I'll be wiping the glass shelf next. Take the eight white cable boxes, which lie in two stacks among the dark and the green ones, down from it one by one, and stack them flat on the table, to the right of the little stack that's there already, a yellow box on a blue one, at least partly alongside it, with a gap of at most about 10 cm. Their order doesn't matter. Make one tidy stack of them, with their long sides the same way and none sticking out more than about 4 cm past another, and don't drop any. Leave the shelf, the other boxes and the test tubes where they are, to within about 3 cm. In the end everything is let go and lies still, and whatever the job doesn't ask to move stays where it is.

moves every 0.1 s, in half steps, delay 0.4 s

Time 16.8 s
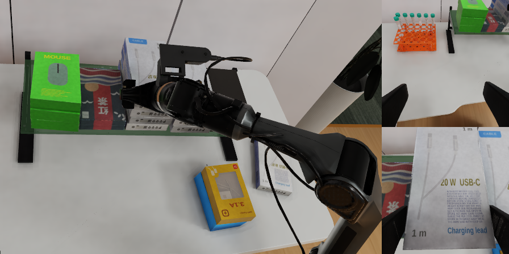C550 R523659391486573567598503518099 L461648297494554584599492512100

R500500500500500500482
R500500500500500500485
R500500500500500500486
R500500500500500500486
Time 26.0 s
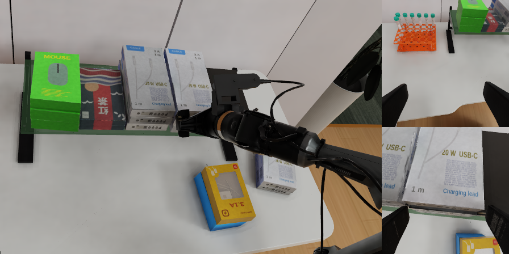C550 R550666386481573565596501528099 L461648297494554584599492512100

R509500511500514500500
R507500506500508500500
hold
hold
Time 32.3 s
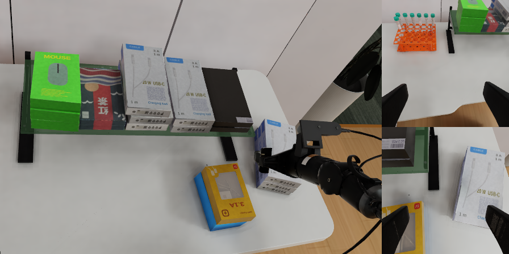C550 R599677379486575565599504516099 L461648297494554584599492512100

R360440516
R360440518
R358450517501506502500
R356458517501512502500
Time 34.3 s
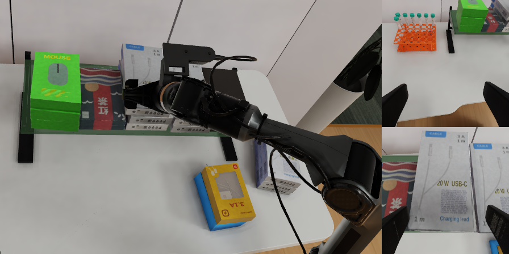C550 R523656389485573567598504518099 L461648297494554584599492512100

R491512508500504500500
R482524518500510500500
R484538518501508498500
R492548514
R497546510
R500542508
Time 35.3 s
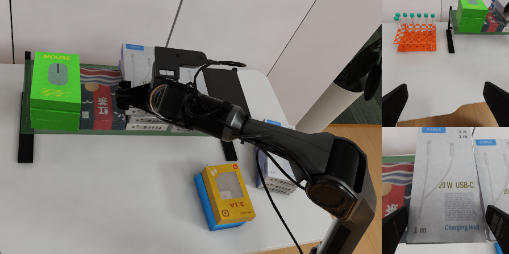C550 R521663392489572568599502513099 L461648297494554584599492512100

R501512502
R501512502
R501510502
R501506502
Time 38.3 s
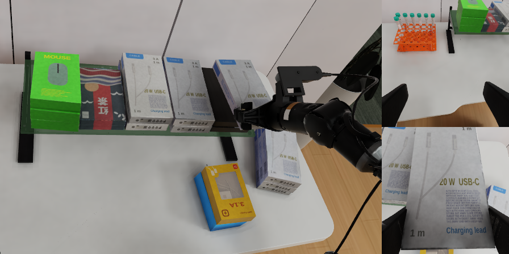C550 R582656388482575563597502526090 L461648297494554584599492512100

R592602499508532502490
R568604503508528502490
R554602507508522502490
R535582510508516502490
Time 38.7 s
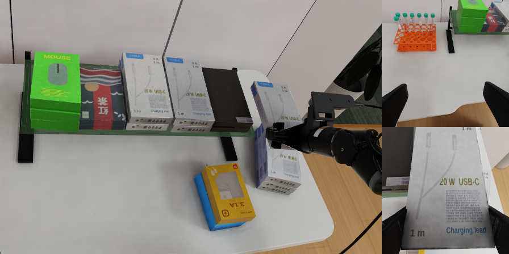C550 R607668385494576564600502507090 L461648297494554584599492512100

R522566511508510502490
R511548512508506500490
R507538510508504500490
R505518510506504500490
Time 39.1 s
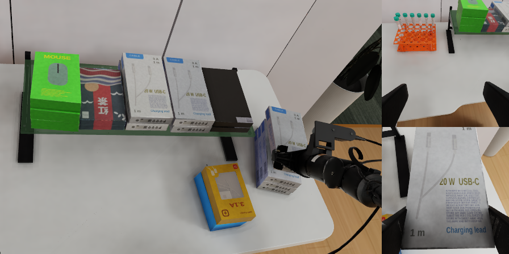C550 R617687384502576565600503493090 L461648297494554584599492512100

R505508506
R502504499
R502504499
hold
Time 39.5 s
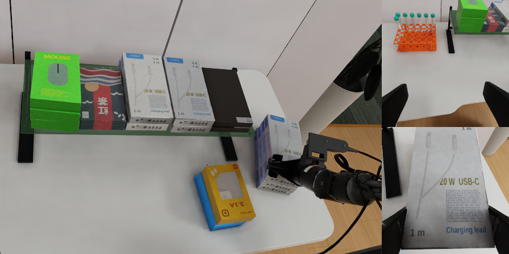C550 R618694385503574567600503493090 L461648297494554584599492512100

R501504498
hold
hold
hold
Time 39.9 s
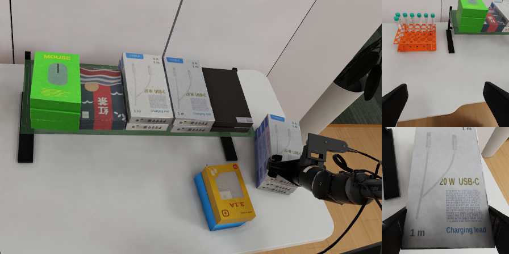C550 R618694385503574568600502492090 L461648297494554584599492512100

hold
hold
R499504498
R501506498
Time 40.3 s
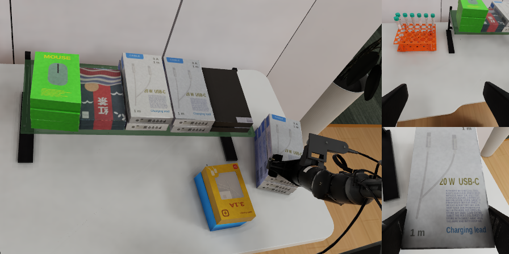C550 R619694386504573568600503491090 L461648297494554584599492512100

R501506498499498502514
R501504498499498502510
R498504499498500501508
hold
R501496504
R501496504
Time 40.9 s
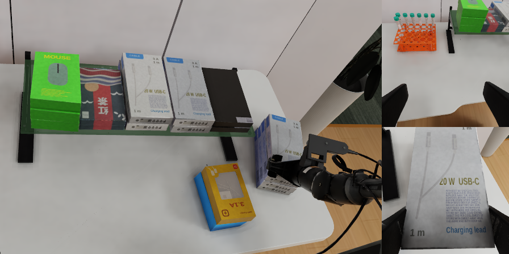C550 R619696385503574567599504490098 L461648297494554584599492512100

R496462505502498499500
R493430504
R460400503502484499500
R428388498502472501500
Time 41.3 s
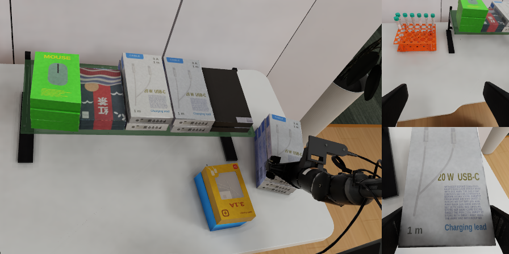C550 R619696385504574567599504490099 L461648297494554584599492512100

R390402493499464502500
R370416489500460500500
R356434487500466500500
R353444489502472499500
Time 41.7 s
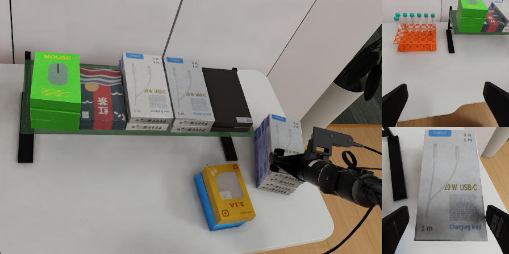C550 R614683385499574567600504497099 L461648297494554584599492512100

R351450490504484501500
R350456492504492501500
R352462495502502501500
R354466495502508501500
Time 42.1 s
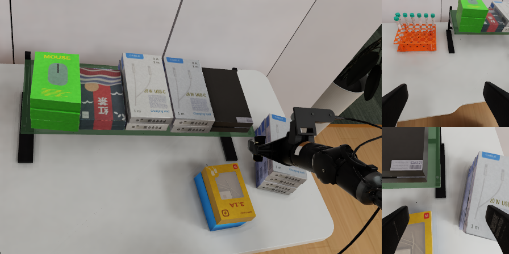C550 R590672382484575565598504520099 L461648297494554584599492512100

R374470495502514501500
R393474496502516499500
R440482499502514499500
R477488502502508499500
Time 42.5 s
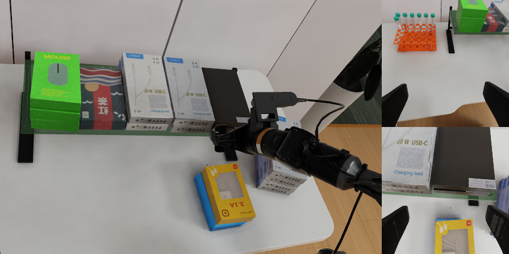C550 R564667381481574564597504524099 L461648297494554584599492512100

R499492502
R503492503
R503492505
R503492505
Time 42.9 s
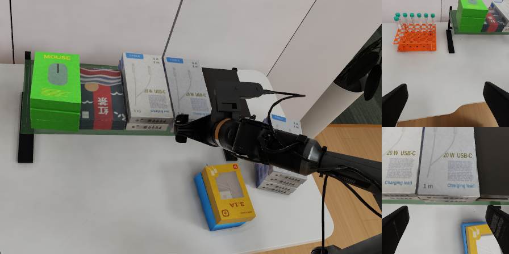C550 R550664380484574565598504519099 L461648297494554584599492512100

R501494504
R499496502
hold
hold
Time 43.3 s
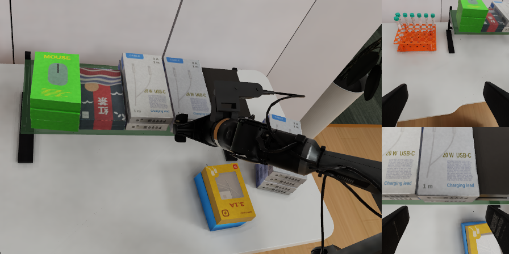C550 R550664380485574566598504518099 L461648297494554584599492512100

hold
R497514497500508500500
R493528494500514500500
R492540493500518500500
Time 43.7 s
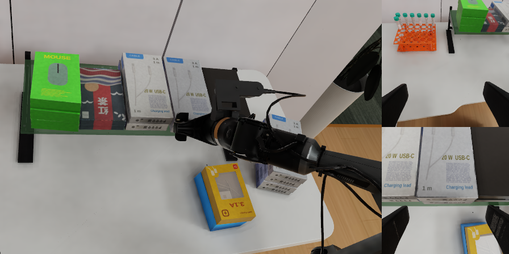C550 R550664381486573566598503518099 L461648297494554584599492512100

R490544491500520500500
R495532494500514500500
R499518498500508500500
R501508504
R500504506
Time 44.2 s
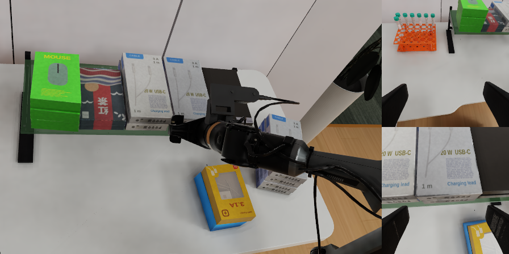C550 R549668380491573568600504509099 L461648297494554584599492512100

R499504512
R497502516
R498502520
R496502520
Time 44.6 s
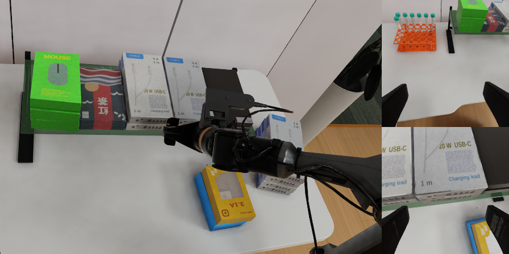C550 R548670380493573568600504506099 L461648297494554584599492512100

R503504520
R510504517
R515504513
R518504509
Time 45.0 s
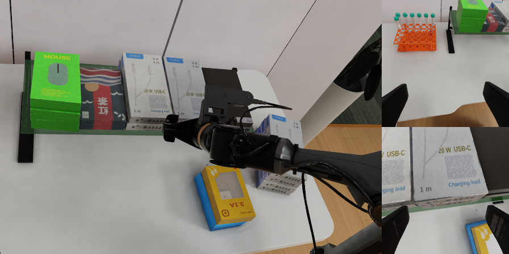C550 R548670383494573568600503505099 L461648297494554584599492512100

R516504509498490499500
R516504511498484499500
R499504510500478500500
R485504508500478500500
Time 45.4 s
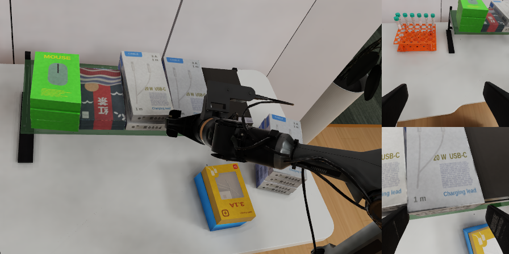C550 R550670386495573568600503504099 L461648297494554584599492512100

R485504502498484501500
R492504500498490501500
R494504498
R497504497
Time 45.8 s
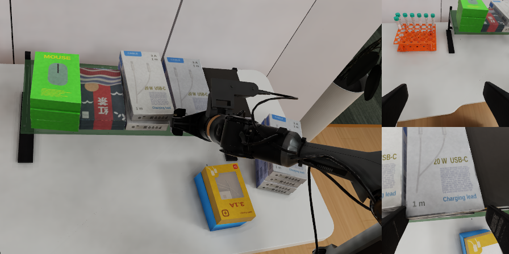C550 R551670388490573568599502513099 L461648297494554584599492512100

R495504496
R495504496
R497502497
R499502498
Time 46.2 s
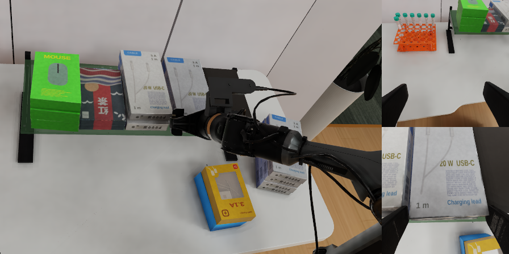C550 R550670389488573567599501516099 L461648297494554584599492512100

hold
hold
hold
hold
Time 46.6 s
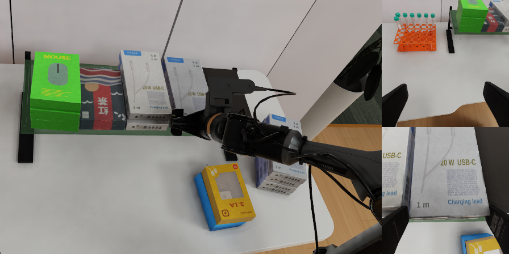C550 R550671388487573567599503517099 L461648297494554584599493512100

R501500498500500500471
R501500498500500500471
R501500498500500500479
R501500498500500500481
R500500500500500500482
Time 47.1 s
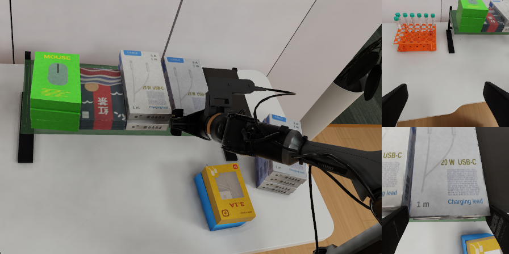C550 R550671388486573567598503517095 L461648297494554584599493512100

R500500500500500500482
R502476499
R504452499
R530426496501496498490
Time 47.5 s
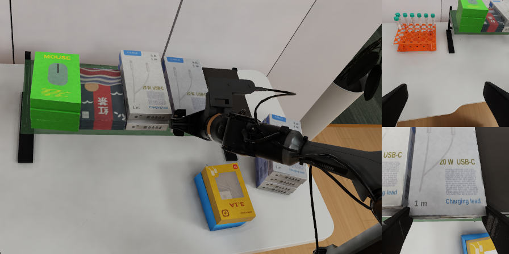C550 R550671388486573567598503517088 L461648297494554584599493512100

R553406497502492499490
R596416490501490498490
R623434486501488498490
R642468479499492496490
R645492475499496496490
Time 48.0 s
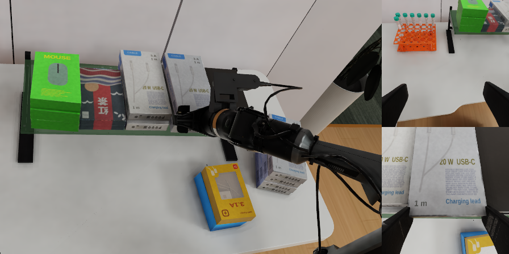C550 R552662387483574566598504520088 L461648297494554584599493512100

R640512476501502498490
R637522479502508501490
R632538482502516501490
R628550483502522501490
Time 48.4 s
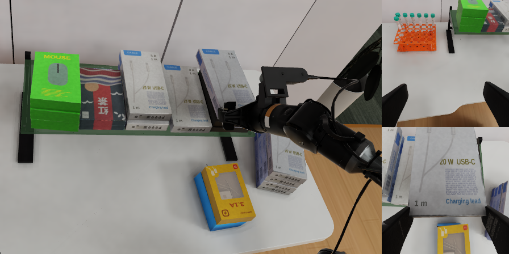C550 R572654384482574564597503523088 L461648297494554584599493512100

R614570487504528501490
R603586490504532499490
R580590496506530500490
R562588501506526500490
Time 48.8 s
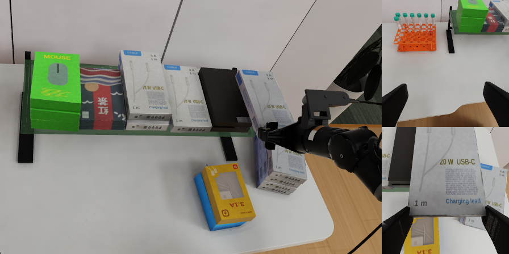C550 R599661379488576564599504514088 L461648297494554584599493512100

R542574506506518500490
R531562509504512499490
R520546510504508499490
R514536510504504499490
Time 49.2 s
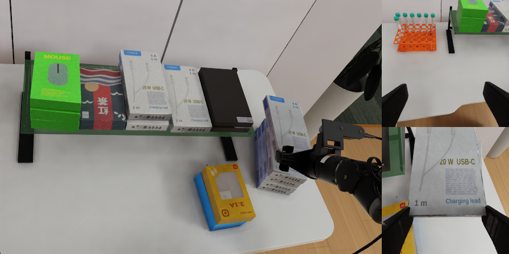C550 R614677376499576565600504497088 L461648297494554584599493512100

R508520509
R505512506
R504508501
R504506501
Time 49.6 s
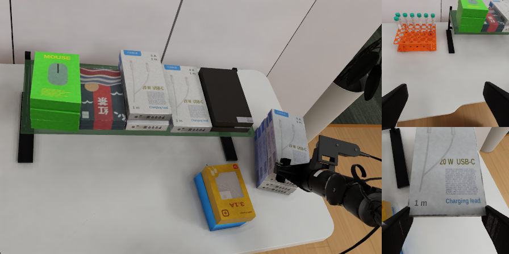C550 R617686377503575566599504491088 L461648297494554584599493512100

R504506501
R504506501
R502506501
R502504499
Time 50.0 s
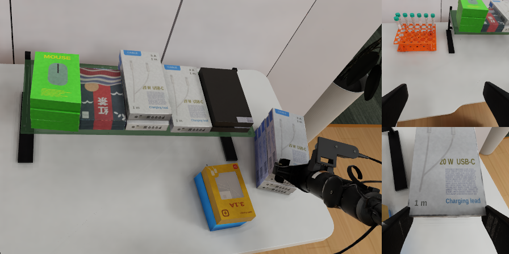C550 R618687377503574567599504491088 L461648297494554584599493512100

R501504498
R501504498
hold
hold
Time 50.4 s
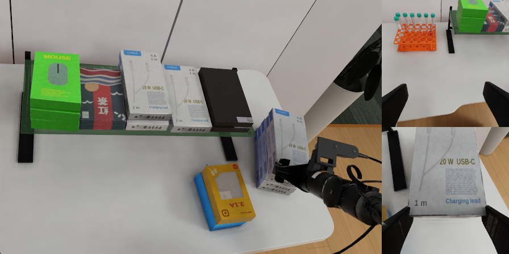C550 R618687378503574567600504491088 L461648297494554584599493512100

R501502498500500500514
R501502498500500500512
R501502498500500500509
hold
R499496502
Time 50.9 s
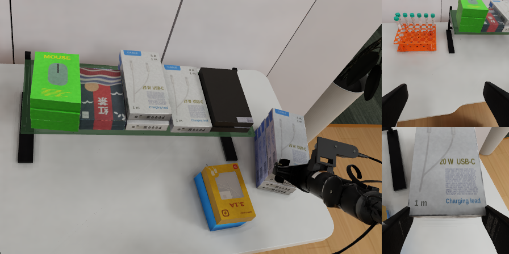C550 R618687378503574567600503491090 L461648297494554584599493512100

R499496502
R493464502502498501500
R489432503502496501500
R454404508502480501500
R423394513502468501500
R390408512502456501500
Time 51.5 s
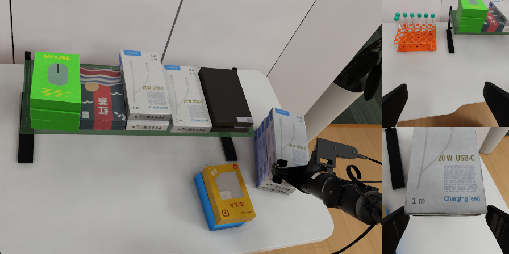C550 R618688377504575566600503491099 L461648297494554584599493512100

R376426512502454501500
R359440513502458501500
R351446517502462499500
R346456520502472499500
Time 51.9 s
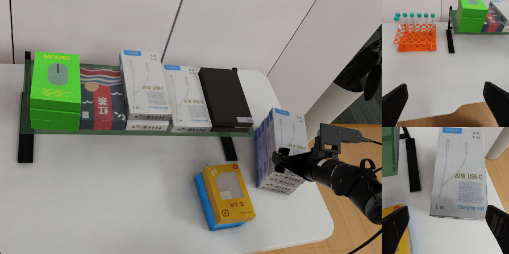C550 R608673378493575566600504505099 L461648297494554584599493512100

R344462521502480499500
R341466523504492501500
R341468523
R343472523506508502500
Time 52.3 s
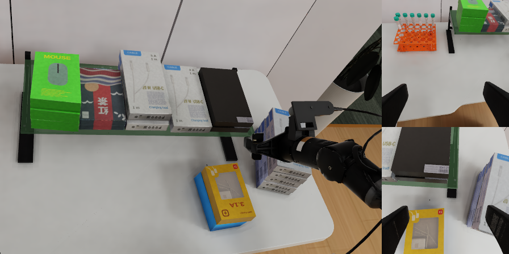C550 R586666380479574563596505527099 L461648297494554584599493512100

R343474523506514500500
R345482524506522500500
R348488523504528499500
R369496520504530501500
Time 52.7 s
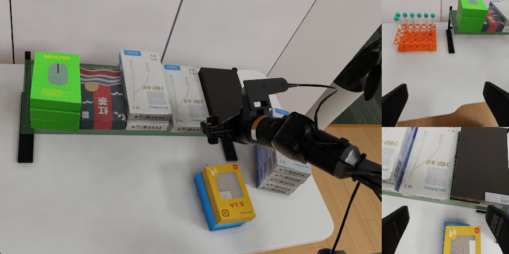C550 R556662383475575562594505533099 L461648297494554584599493512100

R389500518504528499500
R436496513506520500500
R474490509506512500500
R496484505506506500500
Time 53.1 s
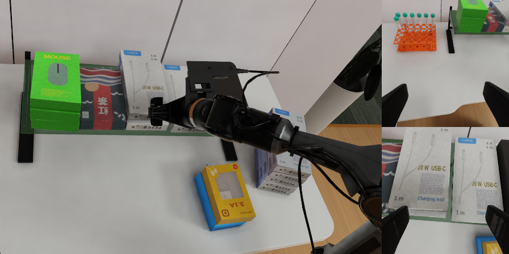C550 R529662387482574565597504522099 L461648297494554584599493512100

R500482506506504500500
R500482506
R502484507
R501486504
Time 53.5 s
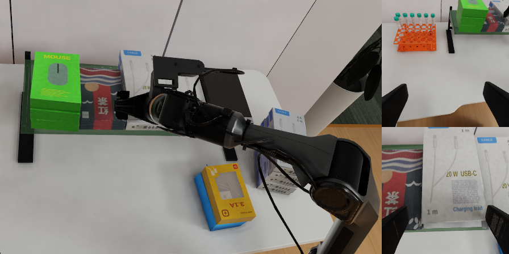C550 R521664388487574566599503515099 L461648297494554584599493512100

R499492502
R498494499
hold
hold
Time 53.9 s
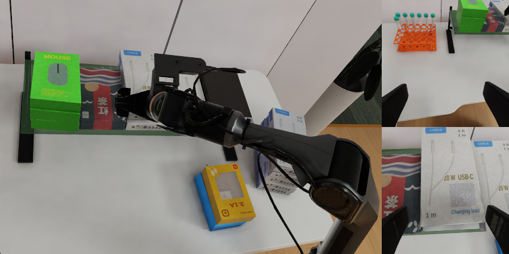C550 R522663389489573568599503514099 L461648297494554584599493512100

hold
hold
R506512516498492501500
R511526532498486501500
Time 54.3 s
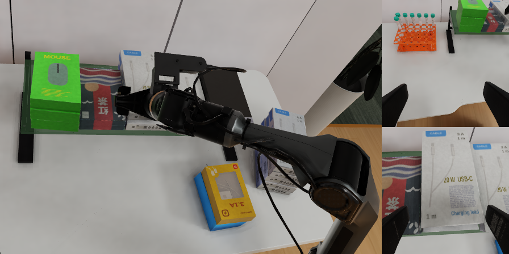C550 R521662389489572568599503514099 L461648297494554584599493512100

R511524528498486499500
R506516516498490501500
R501516504
R498526501
R498530501
R496530505
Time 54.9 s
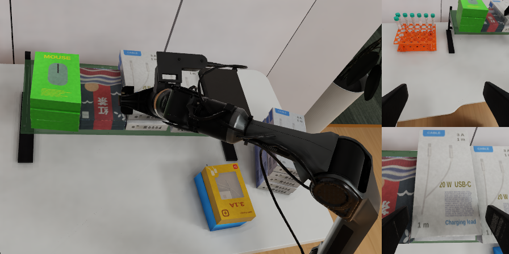C550 R523665393487573567598502518099 L461648297494554584599493512100

R498524506
R501518504
R503514503
R501510502
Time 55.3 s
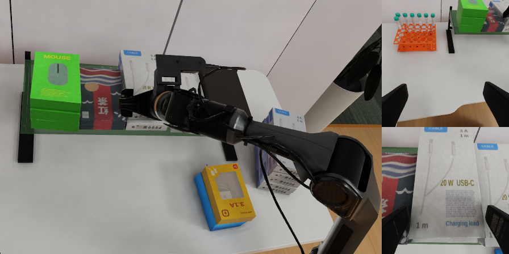C550 R523667392485573567598503520099 L461648297494554584599493512100

R501510502
R501510502
R501510502
R502508501
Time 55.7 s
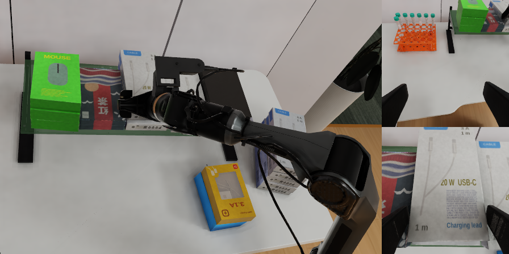C550 R523669393484573567598503520099 L461648297494554584599493512100

R500504500
hold
hold
hold
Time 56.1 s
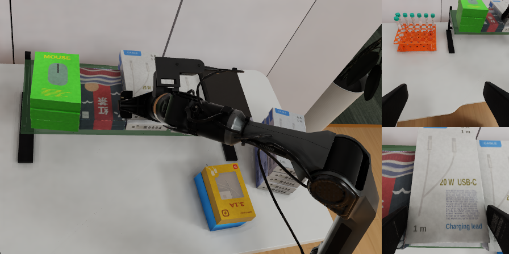C550 R523670393484573566598503520099 L461648297494554584599493512100

R500498500502500501471
R500500500502500501471
R500500500500500500478
R500498500500500500479
R500498500500500500479
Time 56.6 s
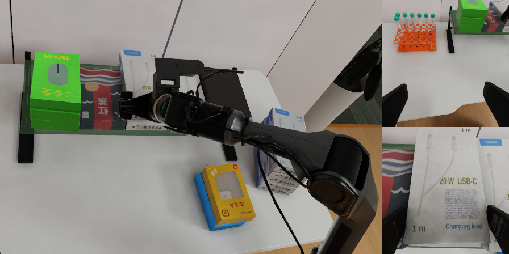C550 R523670393484573566598503520096 L461648297494554584599493512100

R509476498
R518452497500496500490
R552430494500492500490
R581416492499488502490
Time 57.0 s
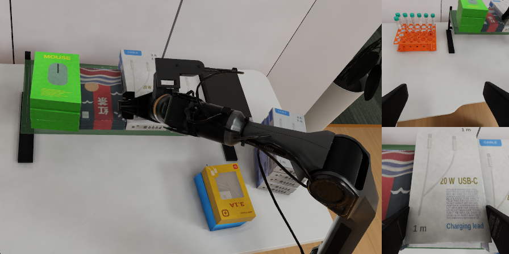C550 R523670393484573567598503520092 L461648297494554584599493512100

R620428489500486500490
R641446487498484499490
R649470483498486501490
R649484483498488501490
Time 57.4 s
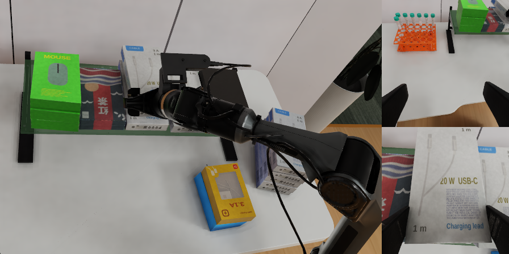C550 R529662393481573566597503524092 L461648297494554584599493512100

R647492480499494502490
R645496482
R645498482501506504490
R644500483501512504490
